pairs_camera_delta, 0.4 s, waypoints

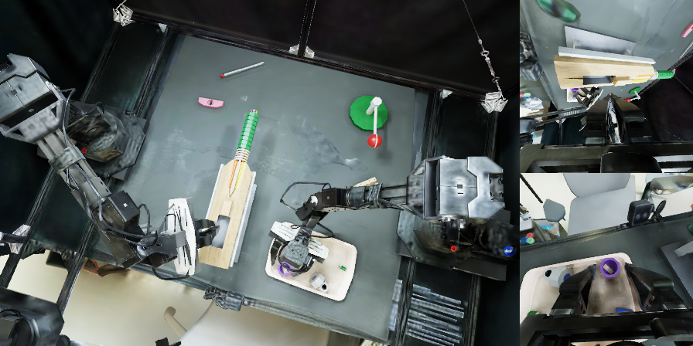R 64 248 876, -37 83 42, -88 -46 12, 54. L -97 119 749, 46 -8 89, -11 -99 -3, 0. Camera 936, 0 -25 -97

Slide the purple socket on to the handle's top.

R: position x=+0 y=+1 z=-1 rotation rx=+0.1 ry=-0.1 rz=+0.0 grip=-40 | L: position x=+1 y=+0 z=+0 rotation rx=-0.2 ry=+0.0 rz=+0.0
